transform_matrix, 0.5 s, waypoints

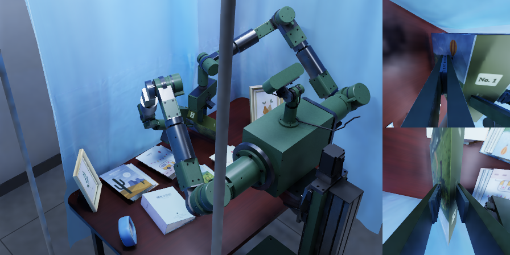R 477 -73 150, 0 1 -100, -24 97 1, 23. L 522 -42 98, 12 -84 -53, 8 -53 85, 0. Camera -753 1144 1496, 57 -53 -63, -68 -73 0
right matrix: -0.970 -0.242 0.002 0.477 -0.242 0.970 0.006 -0.073 -0.003 0.005 -1.000 0.150; gripper: 0.023
left matrix: 0.989 0.084 0.121 0.522 0.147 -0.527 -0.837 -0.042 -0.006 0.846 -0.534 0.098; gripper: 0.000

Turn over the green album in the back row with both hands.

right matrix: -0.970 -0.242 -0.007 0.478 -0.242 0.969 0.059 -0.073 -0.007 0.059 -0.998 0.153; gripper: 0.000
left matrix: 0.989 0.081 0.122 0.523 0.147 -0.529 -0.836 -0.038 -0.003 0.845 -0.535 0.102
